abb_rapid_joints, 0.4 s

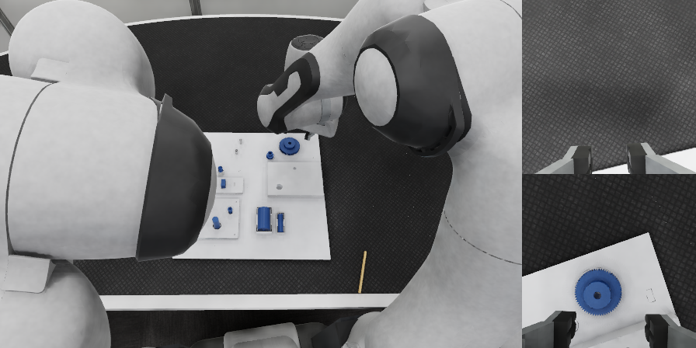R joints 10 24 -1 -128 1 150 83, 532 -164 87, -3 -1 -100, -49 -87 2, 52. L joints -71 22 66 -139 -26 146 -11, 490 240 154, 2 9 -100, 95 -33 -1, 24. Camera -11 13 809, 51 -8 -86, -14 -99 0
T_ROB_R: MoveAbsJ [10.0,24.0,-0.8,-128.0,1.0,150.4,82.6], vmax, fine, tool0;
T_ROB_R: g_MoveTo 51.5;
T_ROB_L: MoveAbsJ [-71.0,21.7,66.0,-139.0,-26.1,145.8,-10.6], vmax, fine, tool0;
T_ROB_L: g_MoveTo 24.1;

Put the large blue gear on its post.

T_ROB_R: MoveAbsJ [11.3,27.5,-1.0,-126.0,0.6,153.5,84.8], vmax, fine, tool0;
T_ROB_R: g_MoveTo 54.1;
T_ROB_L: MoveAbsJ [-64.0,17.8,63.0,-137.1,-24.5,143.5,2.7], vmax, fine, tool0;
T_ROB_L: g_MoveTo 23.8;
